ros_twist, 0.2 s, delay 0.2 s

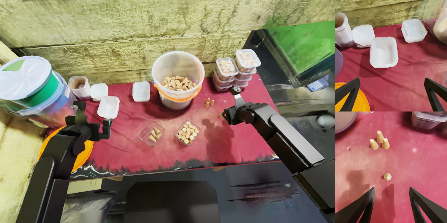R 534 -253 73, 49 16 -86, 34 -94 2, 54. L 471 287 145, 78 -11 -61, -14 -99 -1, 98. Base. Camera 218 24 654, 49 0 -87, -1 -100 0

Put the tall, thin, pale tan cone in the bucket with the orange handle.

right_twist: {linear: {x: -0.001, y: 0.005, z: -0.005}, angular: {x: 0.01, y: 0.01, z: 0.01}}
right_gripper: {position: 0.054}
left_twist: {linear: {x: 0.000, y: 0.000, z: 0.000}, angular: {x: 0.00, y: 0.00, z: 0.00}}
left_gripper: {position: 0.100}
cmd_vel: {linear: {x: 0.000, y: 0.000}, angular: {z: 0.00}}
